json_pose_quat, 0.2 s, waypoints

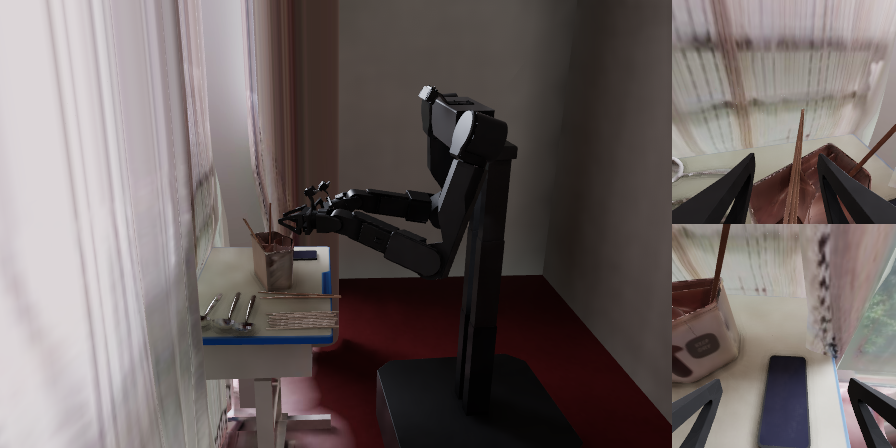R 444 -230 145, 92 1 -38, 2 -100 1, 99. L 536 17 234, 95 -31 -4, -31 -95 1, 49. Camera 549 1788 861, -9 -93 -34, -100 10 0
{"right": {"position": [0.444, -0.230, 0.145], "rotation": [0.001, -0.832, -0.009, -0.555], "gripper": 0.099}, "left": {"position": [0.536, 0.017, 0.234], "rotation": [0.111, 0.712, -0.108, 0.685], "gripper": 0.049}}

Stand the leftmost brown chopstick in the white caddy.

{"done": true}
